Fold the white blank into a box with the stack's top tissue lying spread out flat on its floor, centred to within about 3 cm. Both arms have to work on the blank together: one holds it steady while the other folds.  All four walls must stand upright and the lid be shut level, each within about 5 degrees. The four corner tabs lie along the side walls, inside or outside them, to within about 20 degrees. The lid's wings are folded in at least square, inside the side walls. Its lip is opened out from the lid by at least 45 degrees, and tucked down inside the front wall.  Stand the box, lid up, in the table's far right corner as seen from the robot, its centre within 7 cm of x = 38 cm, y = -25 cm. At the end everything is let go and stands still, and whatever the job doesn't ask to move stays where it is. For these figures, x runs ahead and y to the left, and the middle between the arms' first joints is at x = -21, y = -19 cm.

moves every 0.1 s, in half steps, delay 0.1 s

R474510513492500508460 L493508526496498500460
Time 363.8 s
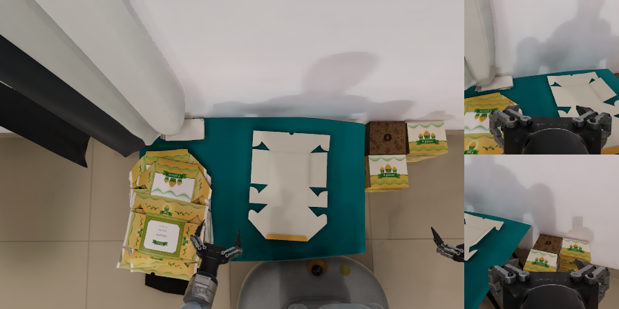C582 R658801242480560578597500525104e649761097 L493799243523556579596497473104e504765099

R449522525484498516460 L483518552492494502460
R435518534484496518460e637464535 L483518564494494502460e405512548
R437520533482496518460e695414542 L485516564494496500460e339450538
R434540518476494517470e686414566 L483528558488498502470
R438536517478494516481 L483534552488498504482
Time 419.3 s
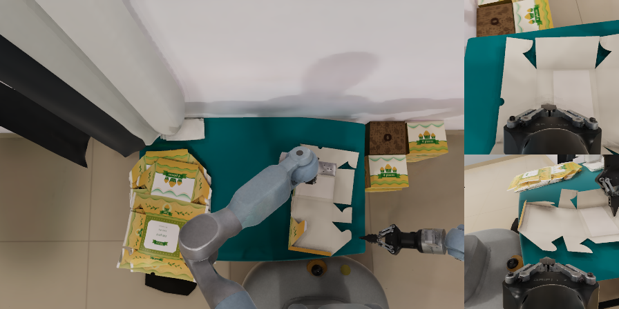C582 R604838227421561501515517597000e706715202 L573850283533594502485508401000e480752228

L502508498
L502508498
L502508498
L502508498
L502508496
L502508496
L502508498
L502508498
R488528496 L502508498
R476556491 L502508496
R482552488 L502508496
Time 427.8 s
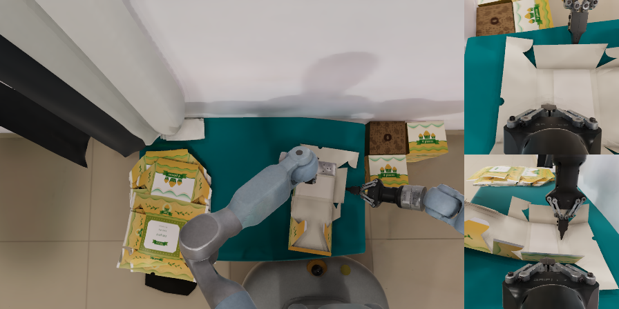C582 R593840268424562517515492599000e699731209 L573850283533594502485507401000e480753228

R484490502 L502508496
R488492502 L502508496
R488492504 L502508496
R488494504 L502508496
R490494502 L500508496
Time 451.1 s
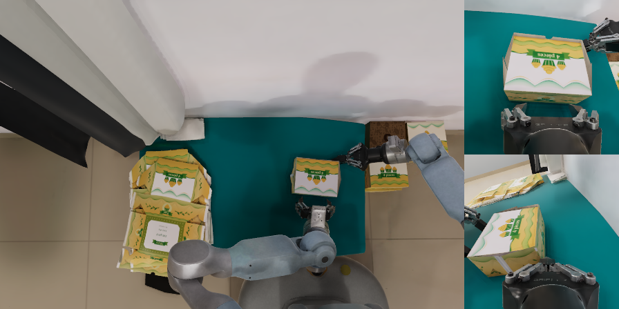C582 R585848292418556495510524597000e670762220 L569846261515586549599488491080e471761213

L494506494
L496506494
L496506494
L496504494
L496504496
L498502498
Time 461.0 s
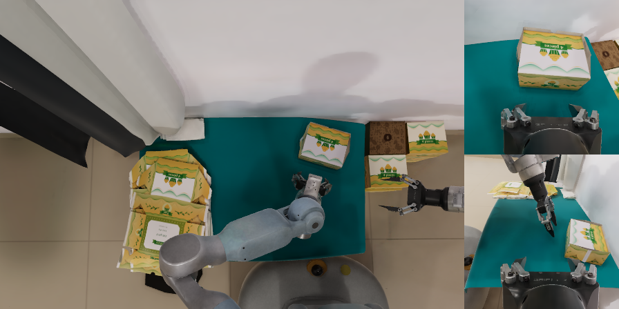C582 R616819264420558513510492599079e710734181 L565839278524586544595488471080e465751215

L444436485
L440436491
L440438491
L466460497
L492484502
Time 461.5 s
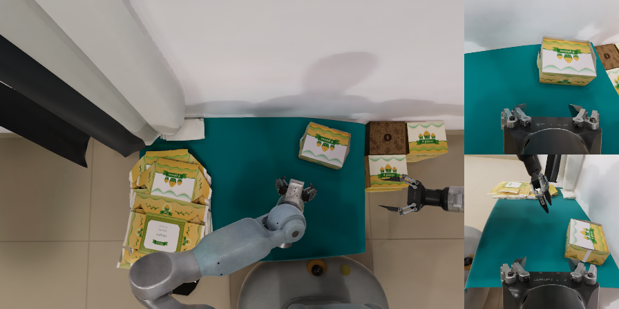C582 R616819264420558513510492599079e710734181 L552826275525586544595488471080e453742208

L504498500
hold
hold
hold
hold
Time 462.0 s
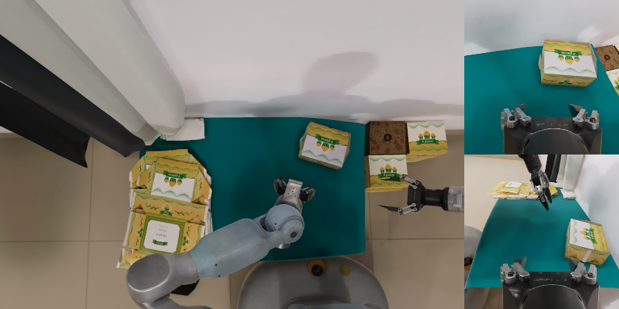C582 R616819264420558513510492599079e710734181 L552825275525586545595488471080e452741207

hold
hold
hold
hold
hold
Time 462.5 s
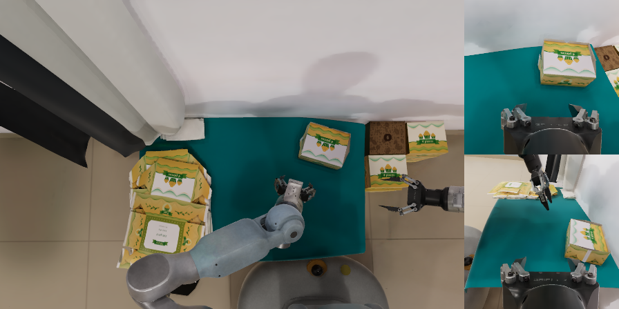C582 R616819264420558513510492599079e710734181 L552825275525586545595488471080e452741207

hold
hold
hold
hold
hold
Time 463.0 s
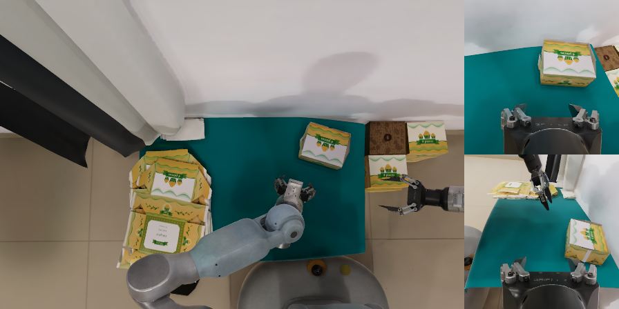C582 R616819264420558513510492599079e710734181 L552825275525586545595488471080e452741207

done
